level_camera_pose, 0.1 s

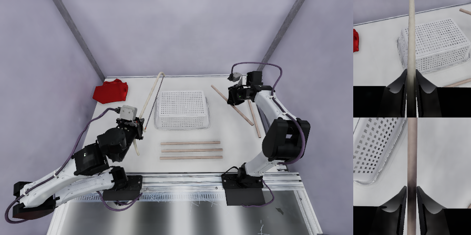R 292 708 526, -34 76 56, 87 4 48, 14. L -157 544 314, 27 18 95, 96 0 -27, 10. Camera 860, -1 86 51, 100 2 0
R573677381466576556587504548014 L461636329527518595596500473010

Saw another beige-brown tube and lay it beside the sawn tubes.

R560668380456572553578501563000 L461636329527518595596500473000
